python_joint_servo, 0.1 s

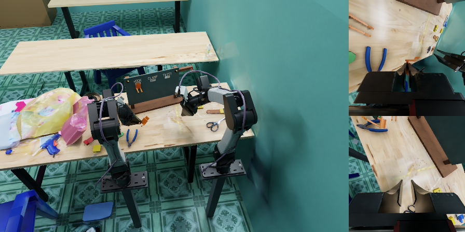R joints 9 81 49 -23 -41 -51, 305 -91 116, 33 71 -62, 94 -34 10, 24. L joints 7 85 46 -27 40 -23, 291 145 96, 40 -60 -69, 19 -68 71, 6. Camera -539 74 974, 69 -10 -72, -14 -99 0
right.servo_j([0.157, 1.407, 0.848, -0.406, -0.710, -0.885])
right.gripper.move(0.024)
left.servo_j([0.122, 1.478, 0.810, -0.463, 0.699, -0.403])
left.gripper.move(0.006)

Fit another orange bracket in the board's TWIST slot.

right.gripper.move(0.025)
left.servo_j([-0.038, 1.583, 0.945, -0.580, 0.668, -0.861])
left.gripper.move(0.000)
